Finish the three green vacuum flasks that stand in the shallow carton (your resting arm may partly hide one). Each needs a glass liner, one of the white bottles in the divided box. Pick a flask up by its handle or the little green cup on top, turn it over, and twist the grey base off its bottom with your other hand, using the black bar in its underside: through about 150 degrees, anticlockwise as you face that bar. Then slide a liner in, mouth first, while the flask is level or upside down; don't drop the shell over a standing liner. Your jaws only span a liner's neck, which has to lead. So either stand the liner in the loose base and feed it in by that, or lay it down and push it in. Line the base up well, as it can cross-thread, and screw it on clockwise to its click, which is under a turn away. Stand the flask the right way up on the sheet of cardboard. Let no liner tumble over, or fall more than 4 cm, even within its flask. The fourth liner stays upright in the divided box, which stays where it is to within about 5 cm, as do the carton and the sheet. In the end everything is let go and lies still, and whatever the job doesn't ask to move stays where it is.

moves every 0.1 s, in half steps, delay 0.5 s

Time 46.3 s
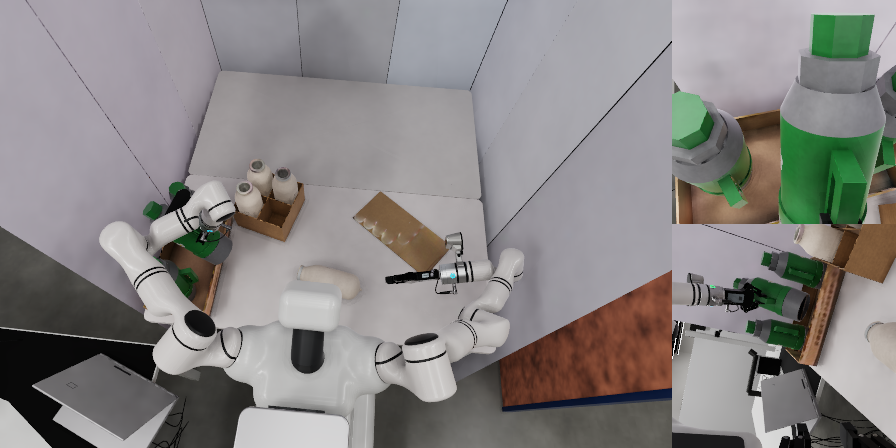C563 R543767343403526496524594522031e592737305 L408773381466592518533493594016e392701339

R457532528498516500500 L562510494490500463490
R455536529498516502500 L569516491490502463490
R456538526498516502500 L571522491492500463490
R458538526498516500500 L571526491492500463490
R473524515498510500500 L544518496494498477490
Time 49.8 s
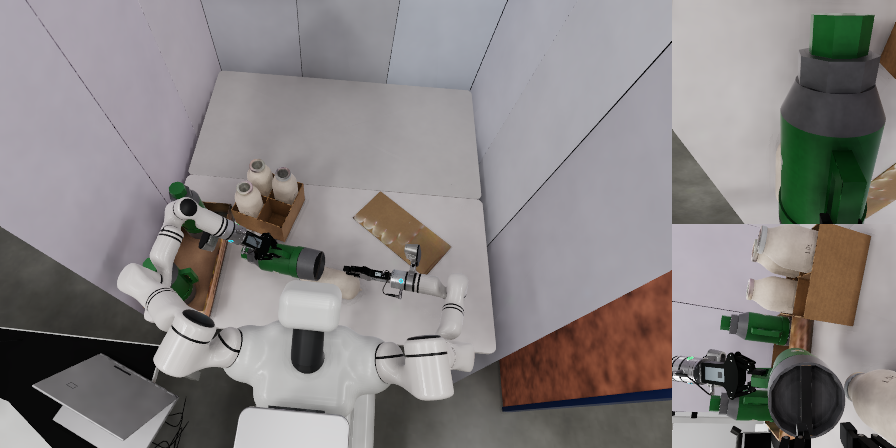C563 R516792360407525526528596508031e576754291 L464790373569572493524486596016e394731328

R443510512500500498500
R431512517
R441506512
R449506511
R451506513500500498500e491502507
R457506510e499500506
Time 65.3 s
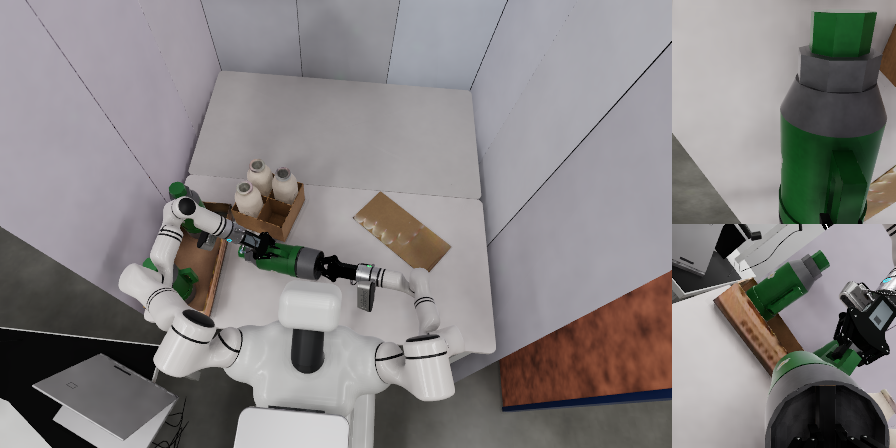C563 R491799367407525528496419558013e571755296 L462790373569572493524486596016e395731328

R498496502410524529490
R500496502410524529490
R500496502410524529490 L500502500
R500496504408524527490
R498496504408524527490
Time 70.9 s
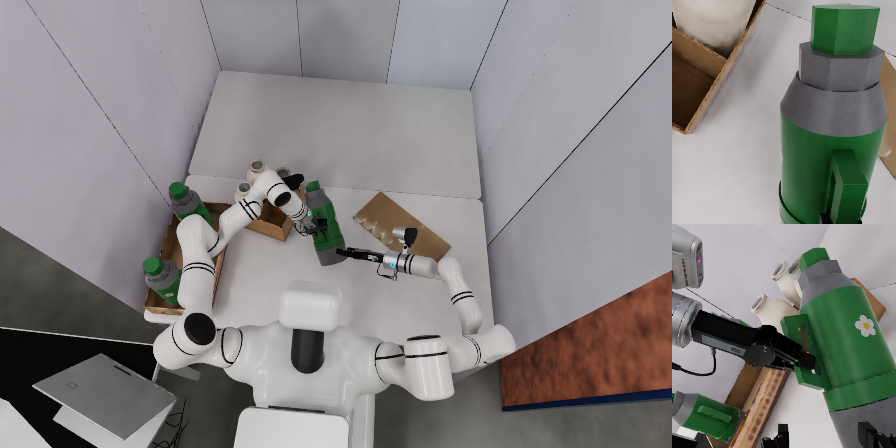C563 R513782373416540536553575540062e595740292 L497788392532594511594467509016e429717351

R511492509513498491500 L538518538521526510490
R513490511515498488500 L542518538525530512490
R515494511513498489500 L539516528525530510490
R513492511513498489500 L526516516525530510490
R511492509513498489500 L513514511525528512490
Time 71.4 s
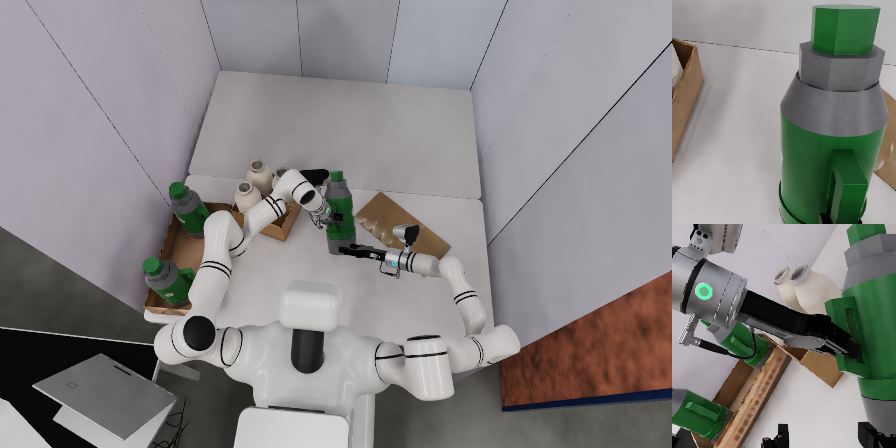C563 R516780375418543538557568546062e597738292 L508791401528594518596474487016e444714351

R511492509515498488500 L504514500525528510490
R511494511515498488500 L495514494527526505490e449542497
R511494511513498489500 L478516482530518495490e407562493
R511492511513498487500 L461520474531512487490
R509492511515498486500 L452524463532510481490
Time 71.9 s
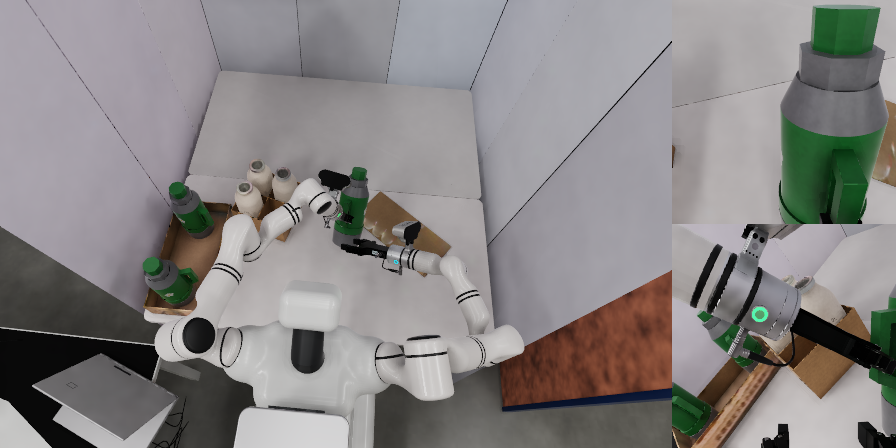C563 R518778377421545542561558554062e599736291 L516796407526592530590488458016e451716349

R507492511515498488500 L448524465532508479490
R507494509513498489500 L450526463532508477490
R507494509513498489500 L450530465530506475490
R507494511515498488500 L454532464528506477490
R505496512515498488500 L458534466526506479490
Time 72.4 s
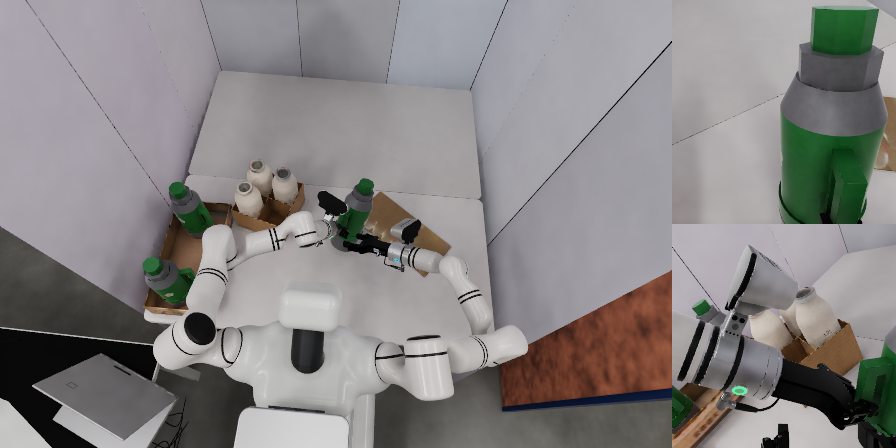C563 R520775380424547546565545562062e600735291 L513800400535581547580499441016e434728345

R505496510513498489500 L471526471518506482490
R507496509513496487500 L480520478511504487490
R507496511515496486500 L491510489505502493529
R503494512515498488500 L497506492502500498529
R501494512513498489500 L500504496500500502524
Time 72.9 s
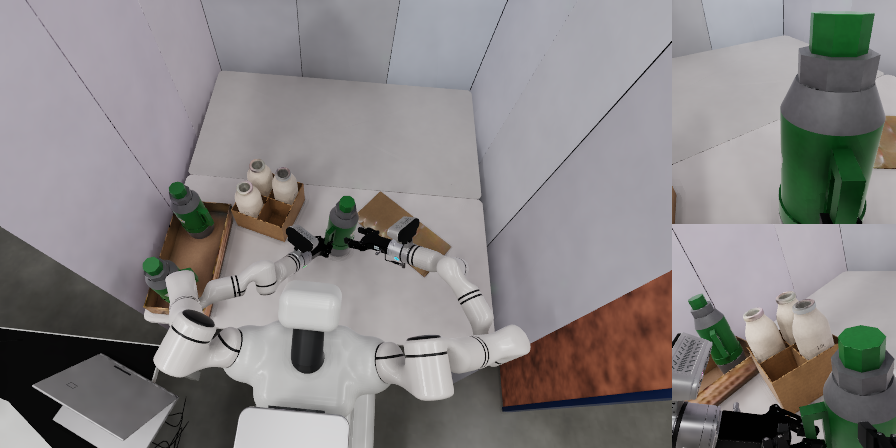C563 R520773383428547550567531568062e601734291 L502807392553557563576501435016e410747322

R503494512513498489500 L498504498500500502506
R503494512515496488500 L489500487
R503496512515496488500 L477496476
R503496508509498491500 L469496469
R498496504506498495500 L467496469
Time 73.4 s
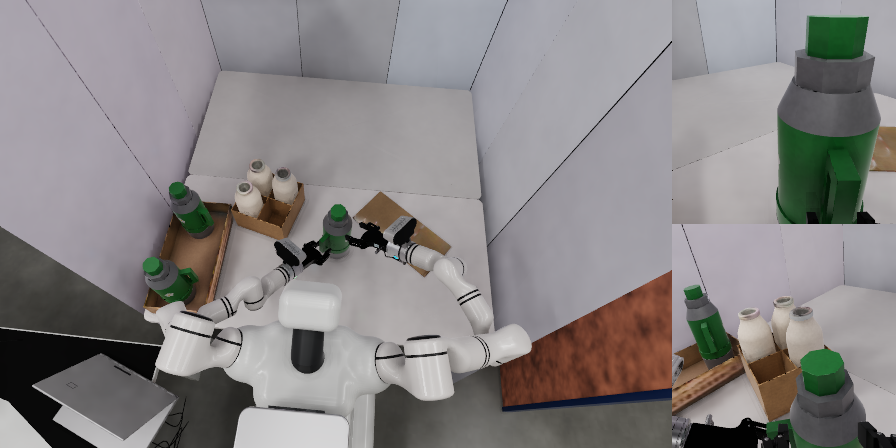C563 R521772385431548555568516572062e601733291 L499809389559547565574500433041e407753306

R500498504506498495500e496506500 L469500475
L474502479
L480500482
L484500483
L487500487
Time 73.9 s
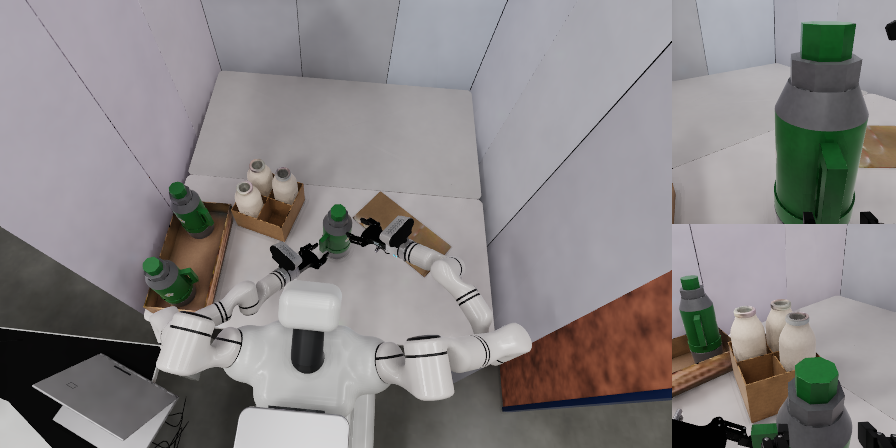C563 R522770388434547558567503574062e601733291 L496807384560546565574499432044e404753302

L489502487
L489502487
L489502487
L489500489
L493502493
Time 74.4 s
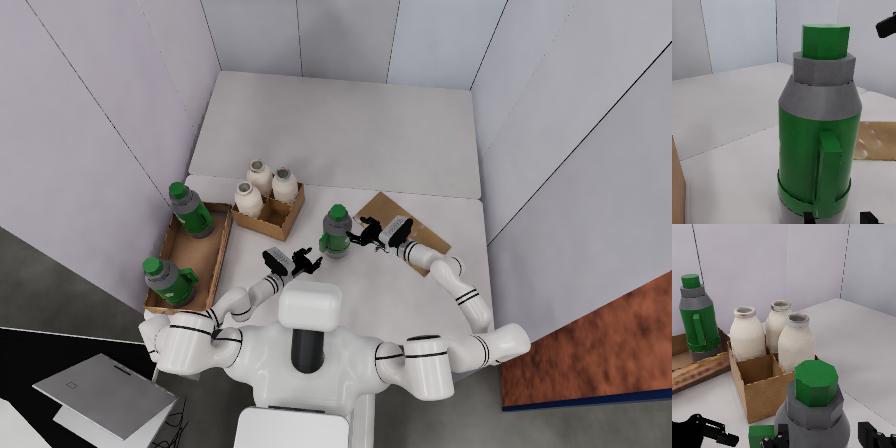C563 R522770388434547558567501575062e601733292 L492806380559547566574500433044e400751297

L498504496
L498504498
L498504498
L500504498
L500502498
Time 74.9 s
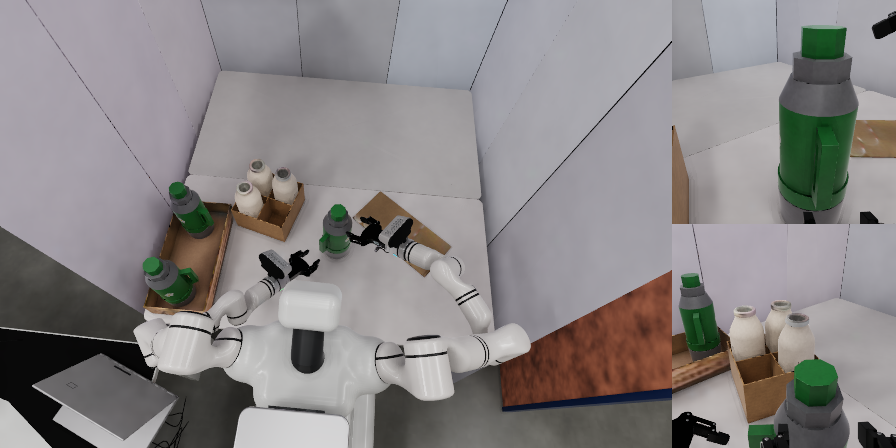C563 R522770388434547559567501575062e601733292 L490806378559547566574500433044e398750295

L500502498
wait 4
R487500513 L485492514496496502500
R475500529 L471484529494492503500
R464498538 L460474546494488505500
R460498538 L457472553493486507500
R461498536 L461468552492488505500
R463500532 L463468556492490505500
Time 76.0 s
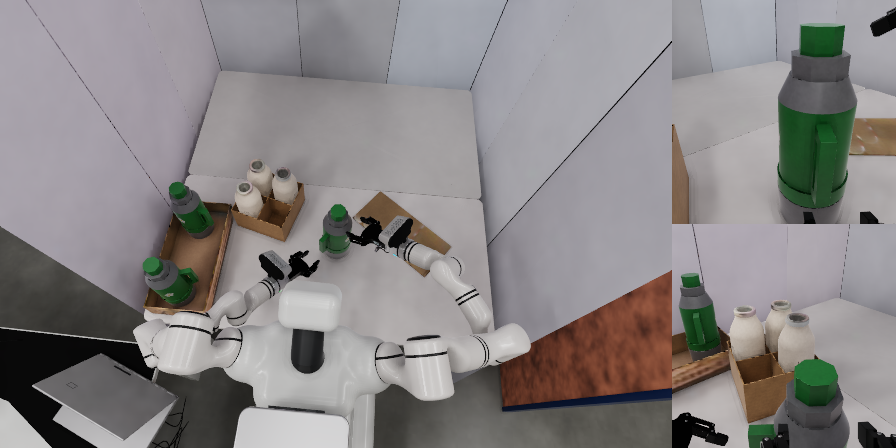C563 R522771388434548559567501574062e600733292 L489806377559548565574500433044e397749296

R467502527 L464468560493488507500
R468504525 L468466560495488507500
R474502521 L474466559494488505520
R479502514 L472468561492486505520
R483502514 L472468561492488505512
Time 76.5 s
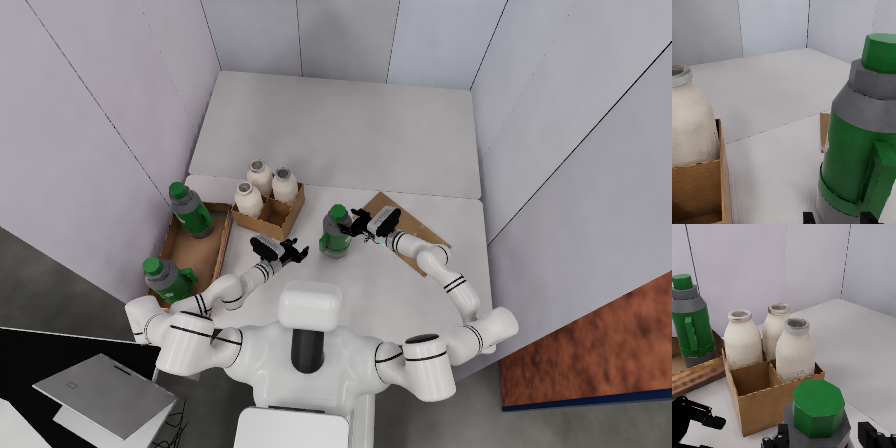C563 R514771397435548559567501574062e596735302 L479801388550555567581498442044e392742308

R489500509502500500460 L472466563494488505500
R494498503502500500460 L470466565495486507500
R498498500500500500460 L476466561492486505500
R498498500500500502460 L476464561492488505500
R498498500500500502460 L474464565494488505500
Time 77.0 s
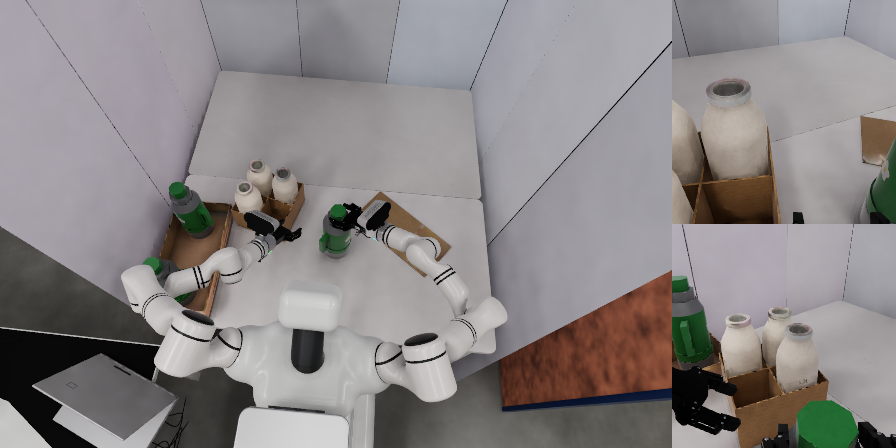C563 R509773402434548559567500575062e592736307 L471794402539563568588497452062e391731324

R498498500498500502460 L474464565494486505500
L479468554494488505500
L485468548494490505500
R498488500 L493480529498494502500
R500478502 L501488512
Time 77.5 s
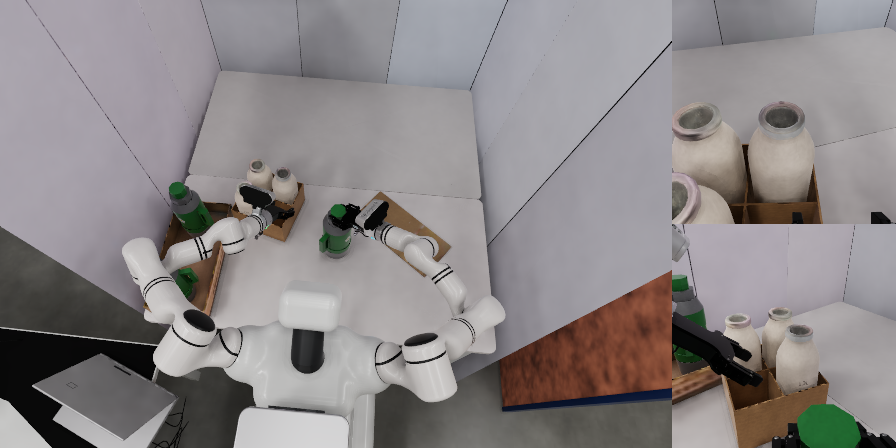C563 R508773402434547559566499575046e591736308 L463788417527569566593498463063e395719336

R509468511502504500490 L504498502
R521458524504506500490e503492506
R538464540506508497490
R549478549504510500490
R549486547502510500490
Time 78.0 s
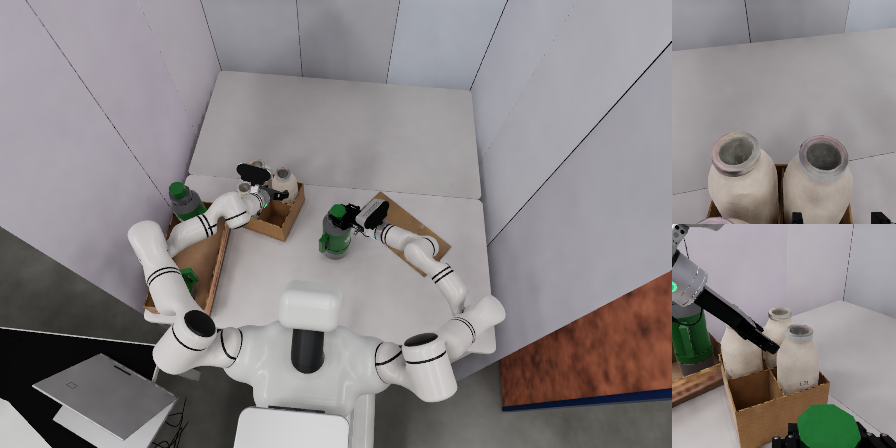C563 R508772402434548558567501575046e591736308 L458782428519573566596501471063e400711343

R547484550502510500490
R549484551504510500490
R556484557504510502490
R532486535502506502490
R532486535502508502490
